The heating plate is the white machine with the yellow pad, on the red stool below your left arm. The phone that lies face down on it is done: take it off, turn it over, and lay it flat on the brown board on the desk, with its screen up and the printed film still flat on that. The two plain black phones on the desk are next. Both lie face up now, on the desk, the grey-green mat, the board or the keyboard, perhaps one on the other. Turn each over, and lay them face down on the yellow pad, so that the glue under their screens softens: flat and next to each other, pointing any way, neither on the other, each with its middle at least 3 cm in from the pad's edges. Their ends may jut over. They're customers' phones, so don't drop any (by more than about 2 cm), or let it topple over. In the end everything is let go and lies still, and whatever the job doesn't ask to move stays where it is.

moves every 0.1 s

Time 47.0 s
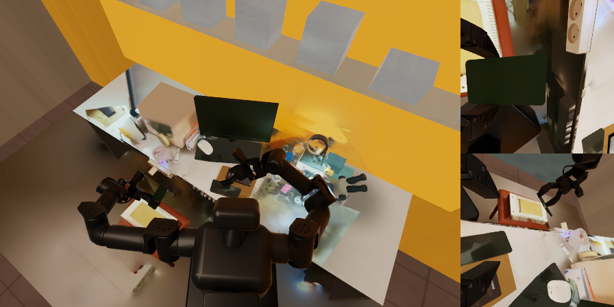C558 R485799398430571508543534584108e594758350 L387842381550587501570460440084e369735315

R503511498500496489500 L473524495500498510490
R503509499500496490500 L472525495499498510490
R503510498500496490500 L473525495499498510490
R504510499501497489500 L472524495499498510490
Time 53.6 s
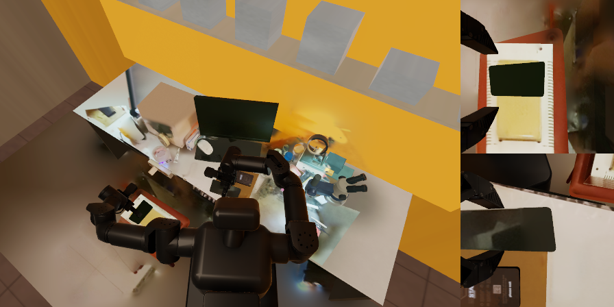C558 R493835395500600501533500594076e553730369 L348868374502600500585499448096e372744319

R500480500 L525485502501501491506
R498474502501501502490 L530481504501502489505
R497475502500501504490 L532482505501502489500
R497478500499502507490 L531482505501502489500
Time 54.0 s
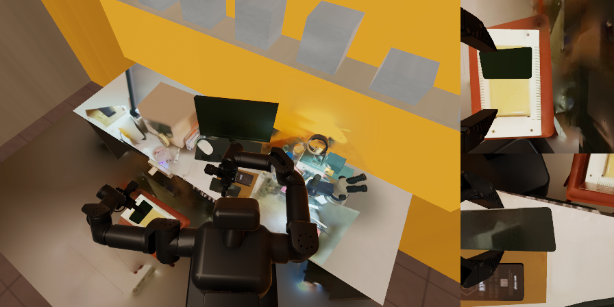C558 R493826394496600499535502594076e557727370 L360861375517599501583486446101e370740316

R495479498499503510490 L531482504501503489500
R495481498500503512490 L530481504501503489500
R494482497499503513490 L531481504501502489500
R494484495498504514490 L531481504501502489500
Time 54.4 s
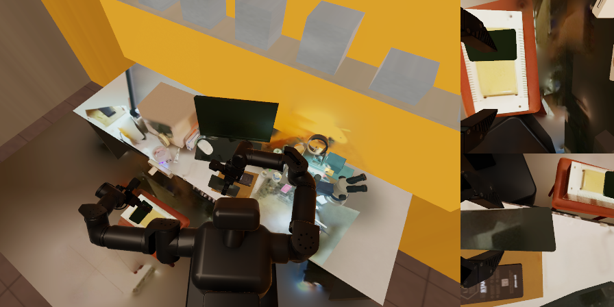C558 R491819393479598498538510592076e569726369 L372853376533595501578474443101e369737314

R494484495498504514490 L531482503501502489500
R494485494498504513490 L530482504501502489500
R493485495499504513490 L531481504501502489500
R493487494498504514490 L530481504501502489500
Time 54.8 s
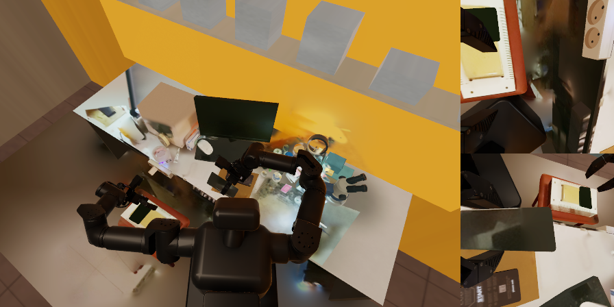C558 R488814391461592497540520589076e582729366 L385845377548588501571462441101e369735313

R493488494498503514490 L530481503501503489500
R494490495499504513490 L530482503501503489500
R494490495499504513490 L531481504501502488500
R495491494498503514490 L530481504501502489500
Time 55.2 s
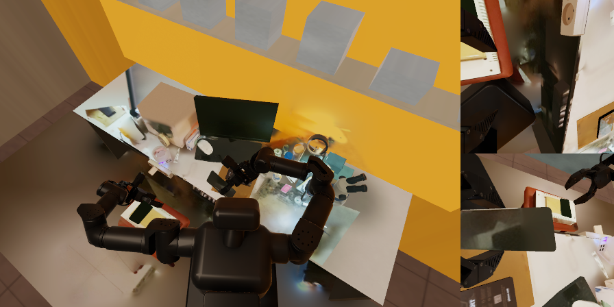C558 R486810388444583497540530587076e593734360 L398837379562579500562451438101e369735313

R495491495498504514490 L530482503501502489500
R495492495498504513490 L532482503501502489500
R494492494498504513490 L531482503500502489500
R494492494498504513490 L532481504501503488500
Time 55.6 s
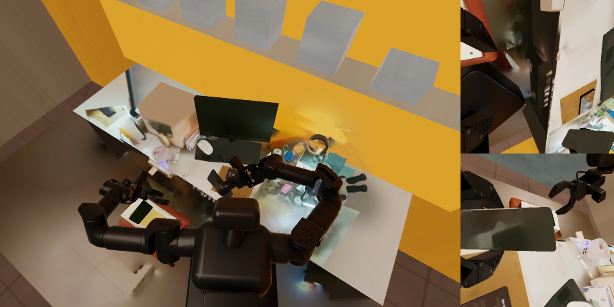C558 R483806386429570498538541583076e602739354 L410829380573568499552443437101e369735314

R494493494498504513490 L531481504501503489500
R494494495498504514490 L531482503501502489500
R495495494498504514490 L532481503501502488500
R496496494498504513490 L531482502500503489500
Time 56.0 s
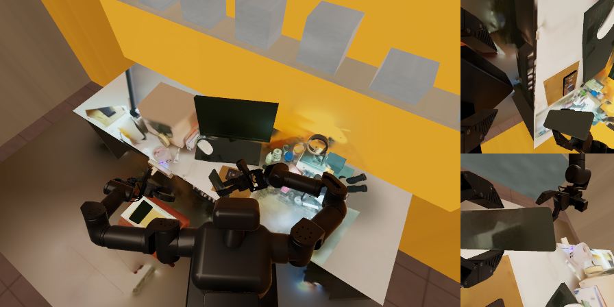C558 R481804384416555501534550580076e608745347 L422821381584555497540436434101e369737315

R495495493498503513490 L532483502500503489500
R494494494498503513490 L532482503501502489500
R494495494498504513490e506520481 L531481502501502489500
R495496494498504513490e505521480 L531481501500502488500
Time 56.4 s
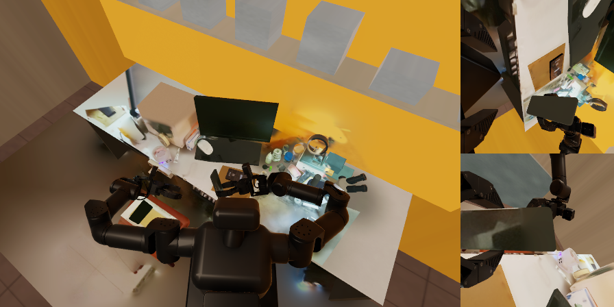C558 R478802382408538504527558577076e611752340 L435813383591541495527431433101e370739317

R495497494498504514490 L531482502500502488500e504513503
R495497494498504514490 L531483502501503489500e504515503
R495499495497504513490 L531482502501502489500
R495500495497504513490 L531482501500502488500
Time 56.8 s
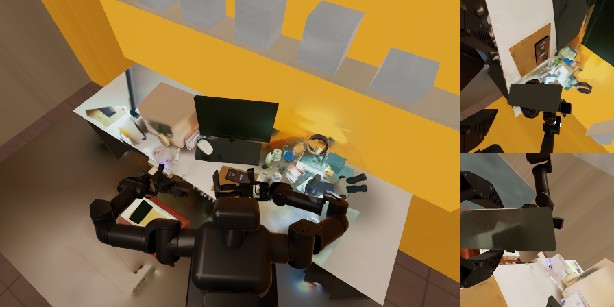C558 R476800380402519508519565574076e612759334 L448805384596525492513429431101e372744320

R494500494498504513490 L531482501500502488500
R492501493498503511490 L531482502500502489500
R491500494498503510490 L530481502501502489500
R493499497499502506490 L518489501501501493500
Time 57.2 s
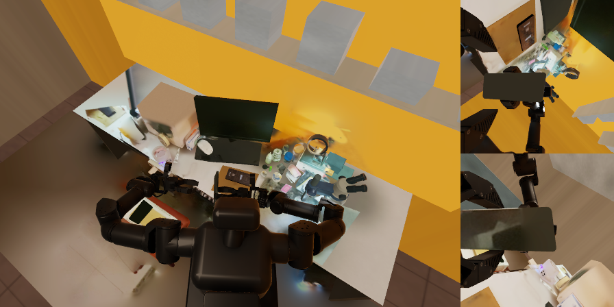C558 R474800378401505512512569571076e609765330 L459798385599511490501428430101e374749322

R491500498499501504490 L516492500500501495500
R489498501500501504490 L518491501500501494500
R488498500500500503490 L520490500500501494500
R493499500 L512494501500501496500
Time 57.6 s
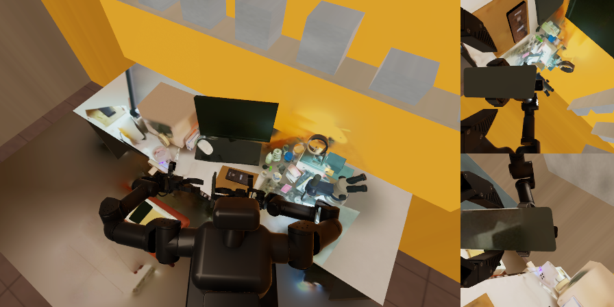C558 R470800378401501513510570571076e606768330 L466794385599503488494428430101e376751324

R493498501 L510497500
R492499501 L511499500
R491498501 L511499499500500499500
R493498501 L510498499
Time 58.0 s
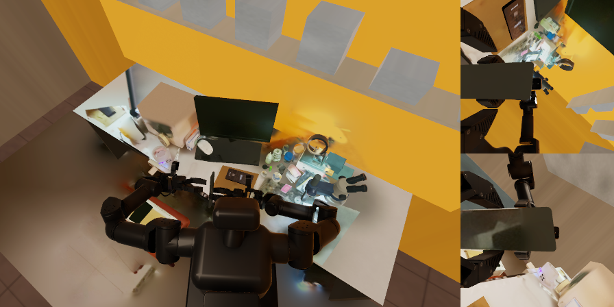C558 R467800378401501513510570570076e604770331 L469794385599502488493429430101e377753325

R493498501 L508499500
R494498501e495506499 L508499500500500499500
R494498501e495506499 L509499500
R495498503 L508499499500500499500
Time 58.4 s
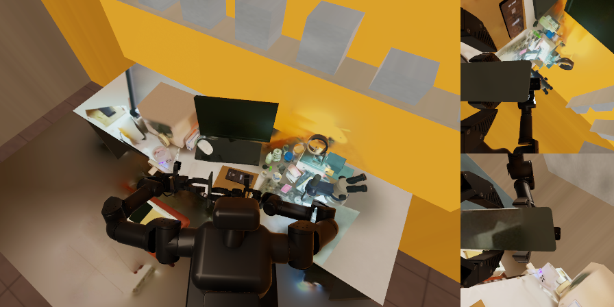C558 R465800378401501513510570571076e603771331 L472793385599501488492429430101e377753325

R496498502 L505499499
R498498501 L502500500
R499498501
R499498501
R499498501
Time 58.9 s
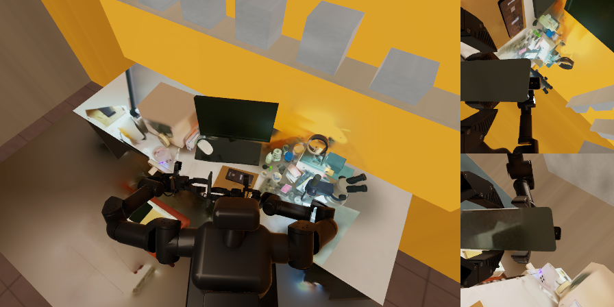C558 R465800379401501513510570571076e602771331 L473793385599501488492429430101e378754326

hold
hold
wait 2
L501500500500500500460
L502500500500500500460
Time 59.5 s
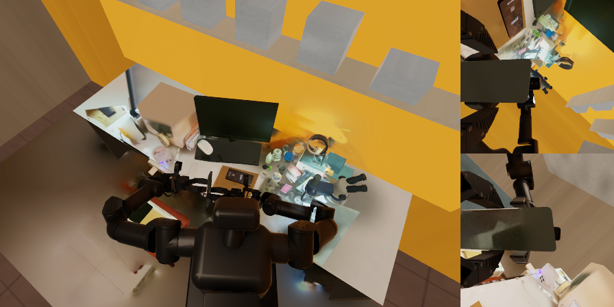C558 R465800379401501513510570571076e602771331 L473793385599501488492429430088e378754326

L502500500500500500464
L501500500500500500480
L501500500500500500483
L501500500500500500483
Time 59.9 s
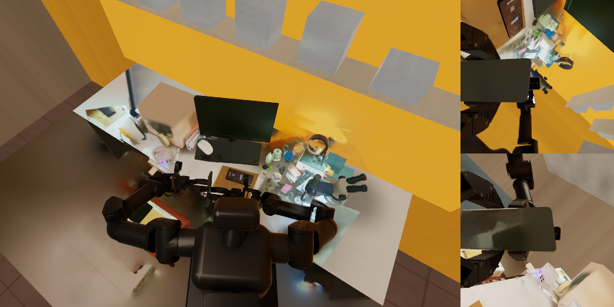C558 R465800379401501513510570571076e602771331 L473793385599501488492429430078e378754326

R500499499500500501532 L501500500500500500483
R500499499500500501532 L500500500
R500500500500500500527
R500502500499500500513
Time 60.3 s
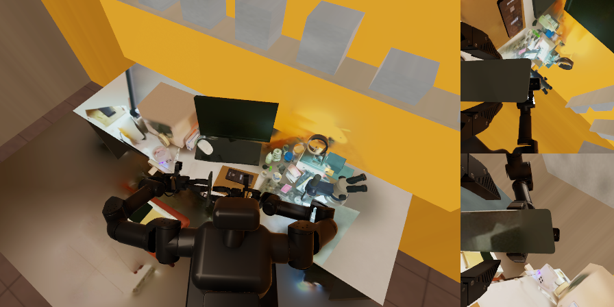C558 R464799379401500513509570571107e602771331 L474793385599501488492429430078e378754326

L486502500500500501490
L473504502
L469512503500498506490
L472518500500497510490
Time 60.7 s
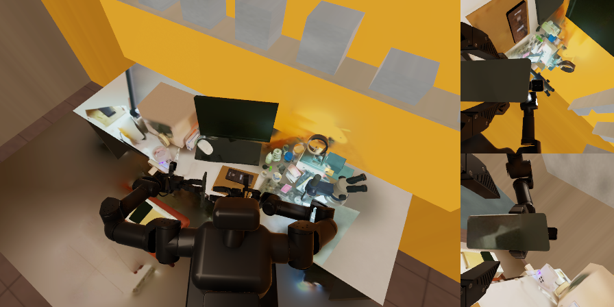C558 R464800379401500513509570571108e602772331 L464796385599506489497429430078e376751324

L472522497499498512490
L474524495499498512490
L474524497500497513490
L474524496499497513490
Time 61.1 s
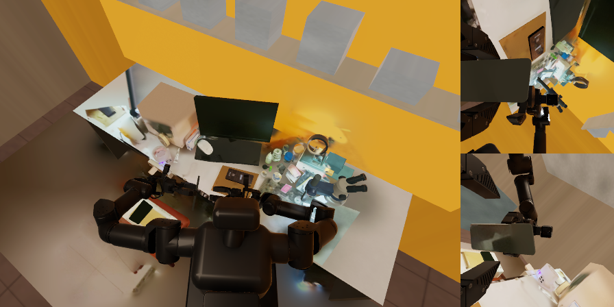C558 R464800379401500513509570570108e602772331 L453806384597524493513429431078e373746320

L475523495499498512490
L475524494499498512490
L474524495499497513490
L474524495499498513490
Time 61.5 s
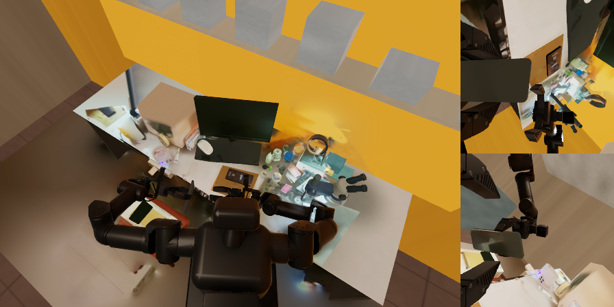C558 R464800379401500513509570570108e602772331 L443816382591542495528432432078e371742317

L475523495499498512490
L475523495499497512490
L473524495499497513490
L474524494499498513490
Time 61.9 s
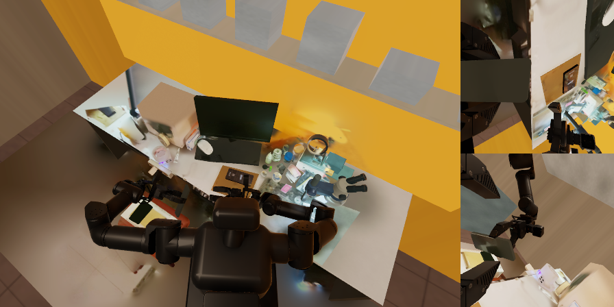C558 R464800379401500513509570570108e602772331 L432826380582558498542438434078e370739315

L475523494499498513490
L475523495499498512490
L475523495499498512490
L473524495499497513490
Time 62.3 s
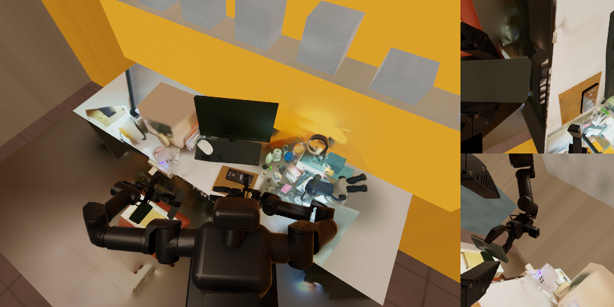C558 R464800379401500513509570570108e602772331 L422836378570572499555446437078e369737314

L473524494499497513490
L475523494499498512490
L475523494499498512490
L473523494499497513490
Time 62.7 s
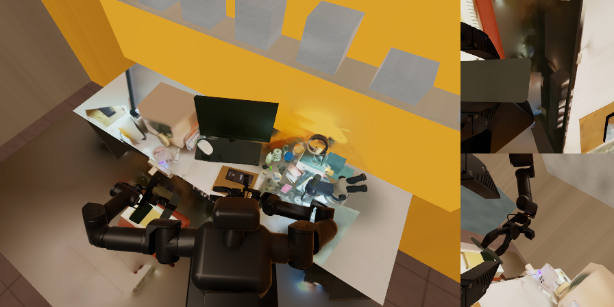C558 R464800379401500513509570570108e602772331 L411846376555583501567457439078e369736313

L473524494499497513490
L474523494499498513490
L475523494499498513490
L475524494499498512490
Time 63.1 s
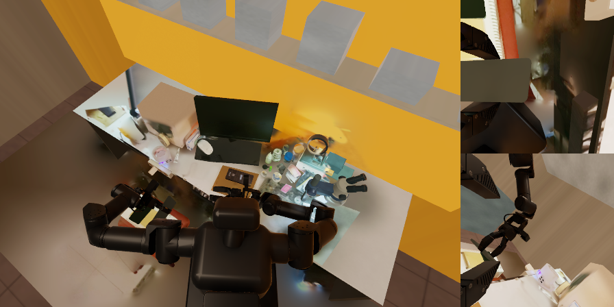C558 R464800379401500513509570570108e602772331 L400856374538592502576470442078e369737313

L475524494499498512490
L473524494499497513490
L474523494499497513490
L474524493499498512490
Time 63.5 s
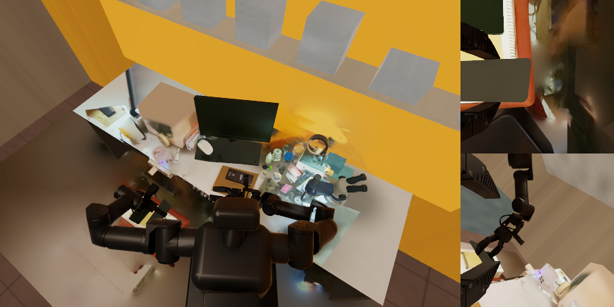C558 R464800379401500513509570570108e602772331 L390865372521598502582484445078e370740314

L474524494499498512490
L473524493499497513490
L477525495499498511490
L482524495499498508490e506520501
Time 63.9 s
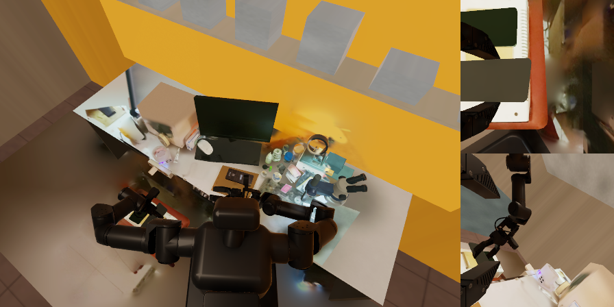C558 R464800379401500513509570570108e602772331 L380875370505600501585497448078e372745316

L488516496499499505490e504516498
L493514498500499503490
L495515500
L497515499
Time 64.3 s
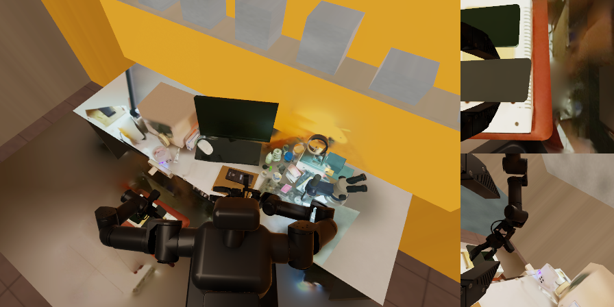C558 R464800379401500513509570570108e602772331 L378882370501600501586500448078e374751316

L496511499
L497508498
L498506499
L499507499
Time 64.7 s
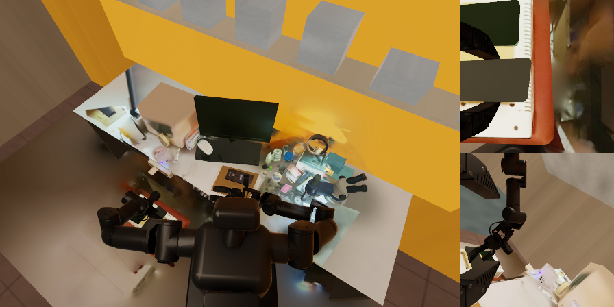C558 R464800379401500513509570570108e602772331 L378885370501600501586500448078e375754317

L499508499
L498508499
L498507499
L498504499
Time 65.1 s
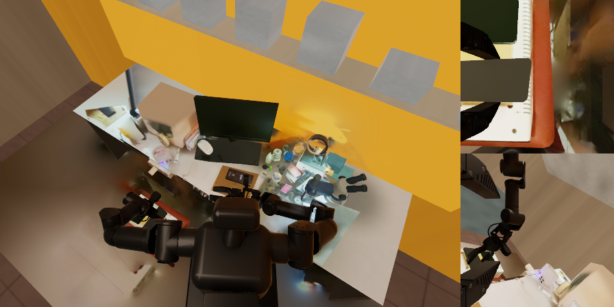C558 R464800379401500513509570570108e602772331 L378887370501600501586500448078e376756318

L499502499
hold
hold
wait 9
L499501499499500501514
